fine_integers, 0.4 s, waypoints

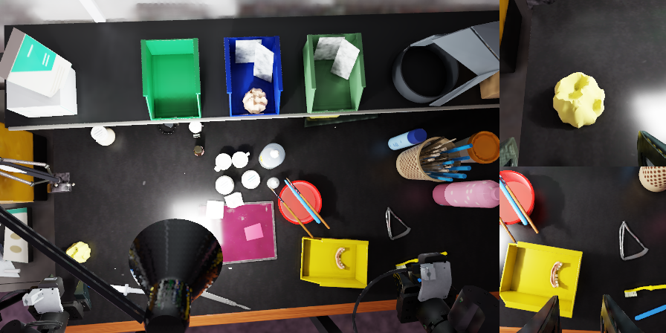R 272 -355 262, 49 3 -87, 6 -100 -1, 29. L 279 394 74, 74 -1 -67, -1 -100 1, 78. Camera 450 -3 1018, 8 -6 -99, -6 -100 6
27182,-35545,26161,-30189,-843,-7860,2920,27907,39386,7378,28649,-111,12625,7769

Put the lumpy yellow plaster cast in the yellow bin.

27180,-35542,26172,-30188,-845,-7869,3040,32520,39342,2598,28761,-47,12398,7758
